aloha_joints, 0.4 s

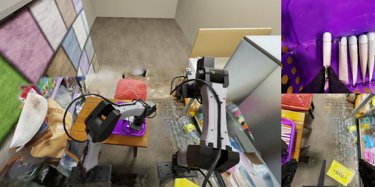R joints -14 78 98 -85 -6 -12, 276 -275 308, 43 0 -90, -1 -100 -1, 94. L joints -49 118 80 -59 -11 -119, 251 -9 20, 6 22 -97, 93 -36 -2, 7. Camera -125 -19 810, 64 -4 -76, -5 -100 1
[-0.855, 2.061, 1.399, -1.031, -0.194, -2.075, 0.07, -0.239, 1.359, 1.711, -1.479, -0.099, -0.209, 1.00]

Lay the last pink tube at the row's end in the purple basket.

[-0.862, 2.086, 1.403, -0.994, -0.192, -2.083, 0.03, -0.239, 1.359, 1.711, -1.479, -0.099, -0.209, 1.00]
